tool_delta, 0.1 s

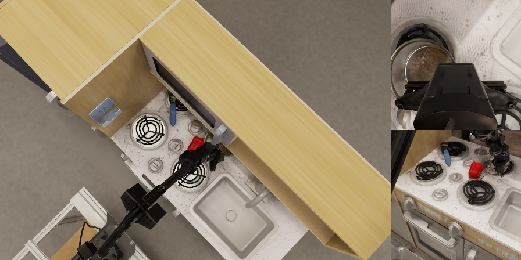R 74 1180 138, 35 93 10, -14 16 -98, 7. Camera 1285, 0 98 19, 100 0 0

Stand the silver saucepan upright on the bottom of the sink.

R503514484500500500493
